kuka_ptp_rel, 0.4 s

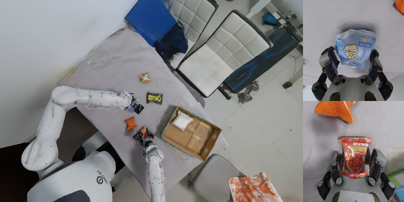R joints -43 -55 18 -93 -54 -32 40, 351 4 12, 5 59 -80, 100 0 7, 92. L joints 23 -45 -2 -84 36 -33 -62, 406 264 9, 0 0 -100, -98 -22 0, 97. Camera 498 86 1146, 5 7 -100, 78 -62 -1

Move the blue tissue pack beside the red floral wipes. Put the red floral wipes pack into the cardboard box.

R: PTP_REL {A1 0.05, A2 -0.03, A3 0.05, A4 -0.43, A5 0.34, A6 0.56, A7 0.62}
R: GRIP(27.1)
L: PTP_REL {A1 0.01, A2 0.01, A3 -0.12, A4 -0.58, A5 0.15, A6 0.42, A7 0.06}
L: GRIP(33.8)
